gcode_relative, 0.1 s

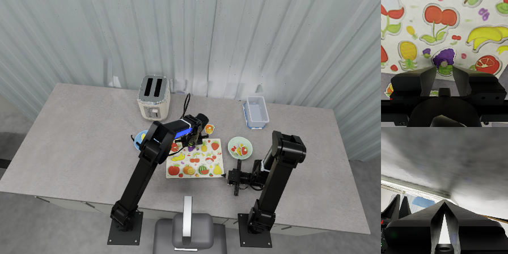R 234 -165 18, 28 79 -54, -95 14 -29, 0. L 394 2 34, 12 3 -99, -20 98 1, 30. Camera -104 19 1037, 52 -1 -86, 2 -100 2

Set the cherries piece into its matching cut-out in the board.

T2 G91 G1 X10.6 Y-2.3 Z6.0 A0.1 B-1.3 C-1.6 S30.2
